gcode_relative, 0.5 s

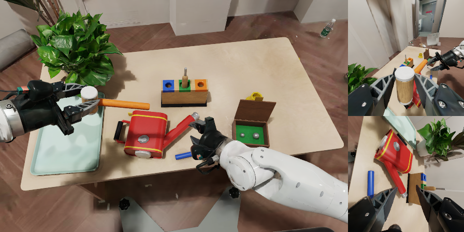R 401 -30 146, 67 42 -61, 66 2 75, 43. L 421 241 350, 53 -73 -43, -83 -54 -10, 38. Camera 93 63 817, 48 -4 -88, -8 -100 0

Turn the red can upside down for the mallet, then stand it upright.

T1 G91 G1 X32.7 Y8.9 Z-40.4 A-12.4 B25.0 C11.7 S43.6
T2 G91 G1 X-54.7 Y117.4 Z1.2 A-9.4 B0.2 C3.6 S0.0
